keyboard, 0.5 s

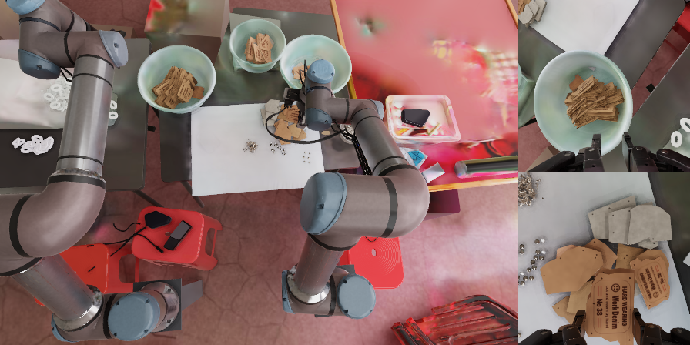R 202 1026 541, -2 100 3, 18 -2 98, 51. L -411 797 613, 23 95 22, -72 32 -61, 25. Camera 1108, 4 95 30, 100 -4 0

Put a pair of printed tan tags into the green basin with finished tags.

R> d19 r48 w74 q14 l2 x10
